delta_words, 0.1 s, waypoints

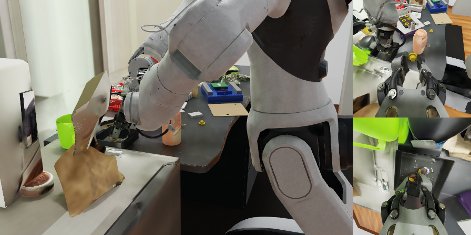R -204 513 1196, -41 91 -9, 18 18 97, 21. L -59 394 1085, 4 38 92, 100 0 -4, 21. Camera 543, 0 35 94, 100 1 0

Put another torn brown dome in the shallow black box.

R down 4 tipaway 0 open 14 L up 1 away 1 tipaway 0 close 12
